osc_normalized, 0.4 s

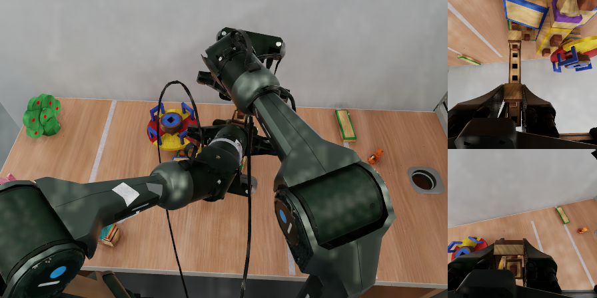R 392 -46 196, 52 -11 -85, -23 -97 -1, 31. L 334 -33 161, 83 -15 -53, 19 98 2, 31. Camera -112 -31 712, 58 3 -81, 6 -100 0

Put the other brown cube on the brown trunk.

[-0.002, 0.000, 0.000, 0.000, 0.000, 0.000, 1.00, 0.034, -0.005, 0.007, 0.002, 0.001, -0.008, 1.00]
